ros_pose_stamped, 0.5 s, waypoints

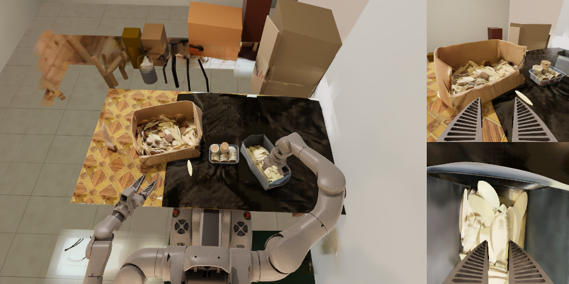R 515 -326 61, 9 5 -100, -50 87 0, 37. L 376 326 196, 84 -32 -44, -35 -94 0, 59. Camera 12 -12 1352, 46 1 -89, 3 -100 1
right_pose: {position: {x: 0.5149, y: -0.3265, z: 0.0613}, orientation: {x: -0.256, y: 0.965, z: 0.013, w: 0.048}}
right_gripper: {position: 0.0366}
left_pose: {position: {x: 0.3758, y: 0.3261, z: 0.1962}, orientation: {x: 0.835, y: -0.152, z: 0.521, w: 0.095}}
left_gripper: {position: 0.0586}

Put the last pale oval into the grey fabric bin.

right_pose: {position: {x: 0.5141, y: -0.2965, z: 0.1713}, orientation: {x: -0.257, y: 0.965, z: 0.011, w: 0.051}}
right_gripper: {position: 0.0447}
left_pose: {position: {x: 0.3765, y: 0.3267, z: 0.1963}, orientation: {x: 0.834, y: -0.153, z: 0.521, w: 0.095}}
left_gripper: {position: 0.0599}
